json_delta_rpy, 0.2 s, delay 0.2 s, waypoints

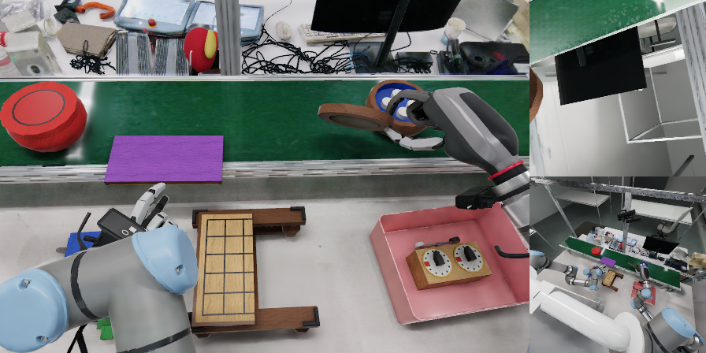R 604 -308 139, 26 89 -38, 88 -5 48, 14, tips -36 114 197, -34 144 198, -24 122 123, -45 121 109, -64 116 91. L 537 132 12, 100 -3 0, 0 0 -100, 39, tips 40 104 197, 36 157 199, 26 121 120, 47 120 105, 66 113 87. Camera 194 -24 623, 52 -8 -85, -7 -100 5

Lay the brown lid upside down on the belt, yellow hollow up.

{"right": {"position": {"x": -9.0, "y": 29.4, "z": -19.9}, "rotation": {"roll": -23.6, "pitch": -22.4, "yaw": -1.7}, "grip": 0.00, "thumb": {"thumb_x": 0.0, "thumb_y": 0.2, "thumb_z": -0.1}, "index": {"index_x": 0.0, "index_y": -0.3, "index_z": -0.1}}, "left": {"position": {"x": -0.8, "y": 0.3, "z": -1.1}, "rotation": {"roll": -0.1, "pitch": 0.0, "yaw": 0.2}, "grip": 0.49, "thumb": {"thumb_x": 0.1, "thumb_y": 0.7, "thumb_z": -0.3}, "index": {"index_x": 0.1, "index_y": -0.9, "index_z": -0.3}}}
